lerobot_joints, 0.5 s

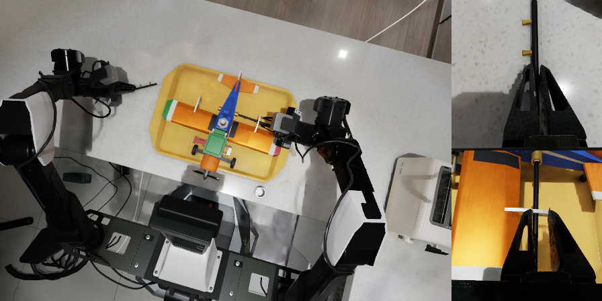R joints 16 110 -102 32 44 -68, 440 -99 98, 12 80 -58, 99 -3 15, 13. L joints 18 109 -77 14 -56 63, 441 329 13, 39 -68 -62, -85 -52 3, 5. Camera 275 -35 810, 8 3 -100, 29 -96 -1
{"right_j1.pos": 16.1, "right_j2.pos": 110.2, "right_j3.pos": -102.0, "right_j4.pos": 31.9, "right_j5.pos": 43.8, "right_j6.pos": -68.3, "right_grip.pos": 13, "left_j1.pos": 18.3, "left_j2.pos": 109.1, "left_j3.pos": -76.6, "left_j4.pos": 14.2, "left_j5.pos": -56.4, "left_j6.pos": 62.8, "left_grip.pos": 5}

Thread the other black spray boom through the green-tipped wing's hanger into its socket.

{"right_j1.pos": 16.1, "right_j2.pos": 110.2, "right_j3.pos": -102.0, "right_j4.pos": 31.9, "right_j5.pos": 43.8, "right_j6.pos": -68.3, "right_grip.pos": 12, "left_j1.pos": 9.0, "left_j2.pos": 112.9, "left_j3.pos": -107.7, "left_j4.pos": 52.8, "left_j5.pos": -56.4, "left_j6.pos": 86.9, "left_grip.pos": 0}
